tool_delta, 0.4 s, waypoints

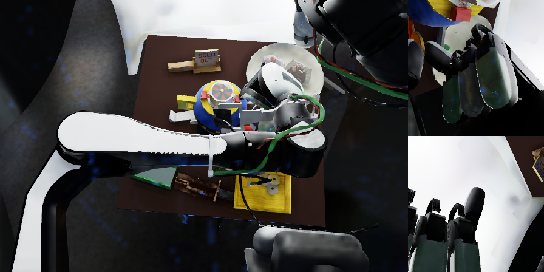R 165 453 380, -38 92 2, 0 3 -100, 64, tips 43 116 71, 46 27 77, 21 76 6, 35 74 -10, 48 73 -25. L 104 642 284, 0 100 -5, 14 5 99, 1, tips 32 -84 69, 31 -55 71, 20 -73 13, 36 -71 1, 49 -73 -16. Camera 767, 0 94 35, 100 0 0

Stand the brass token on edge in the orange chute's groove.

R500501502500500500505t500500500i500500500 L504501510501500500512t500499500i500500500
